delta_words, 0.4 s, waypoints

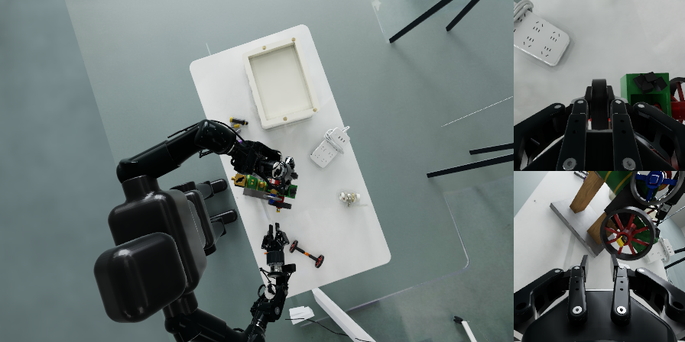R 76 1308 -190, -1 45 89, 74 -60 31, 34. L 152 1253 31, 45 89 -10, -24 1 -97, 21. Camera 1414, 0 100 4, 100 0 0

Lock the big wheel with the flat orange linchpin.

R right 2 down 6 near 43 tipnear 16 ccw 18 tipright 8 close 1 L left 1 down 1 near 2 tipaway 0 close 21
